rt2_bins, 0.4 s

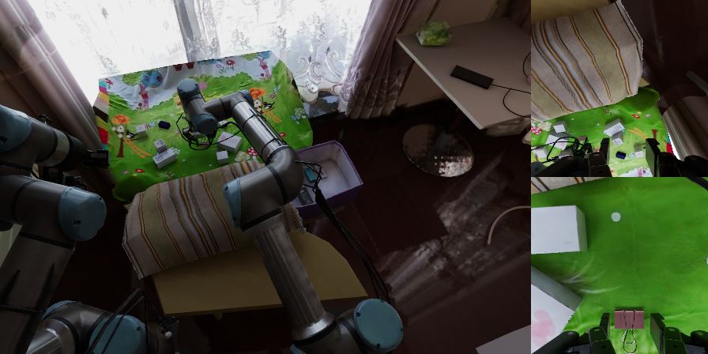R 776 177 148, 9 1 -100, -12 99 -1, 45. L 377 360 542, 45 0 -89, 2 100 1, 41. Camera -129 -37 1179, 57 -3 -82, -6 -100 -1

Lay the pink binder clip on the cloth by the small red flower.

0 128 128 128 128 127 128 254 128 128 128 128 128 128 138
